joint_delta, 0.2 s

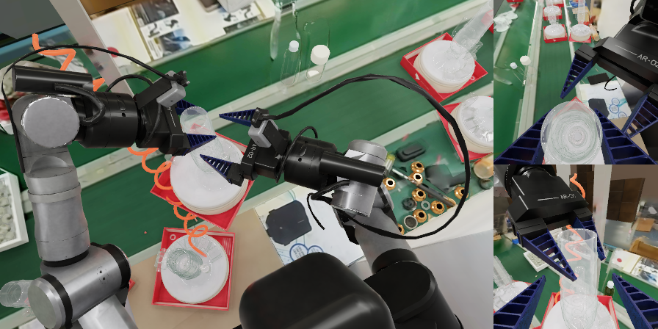R joints -50 -25 -8 -141 -51 89 -75, 431 -41 538, 73 67 -13, 68 -74 -1, 93. L joints -103 37 -26 -44 110 97 141, 453 -37 551, -9 -83 -55, -99 11 0, 56. Camera 147 27 1134, 32 -16 -94, -44 -90 0

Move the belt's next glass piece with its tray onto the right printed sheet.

R416430420567348530496501 L502501503497502497502460
